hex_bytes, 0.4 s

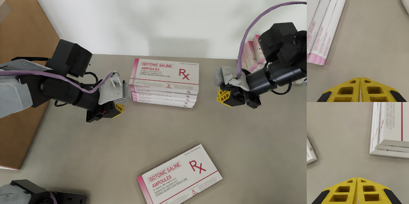R 183 430 239, -60 80 3, 2 -2 100, 0. L -113 438 214, 60 80 8, 13 -1 -99, 0. Camera 560, -3 88 47, 100 4 0

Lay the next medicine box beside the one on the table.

8959937AB74E8258BDFFF8315667507887FC85DFFF
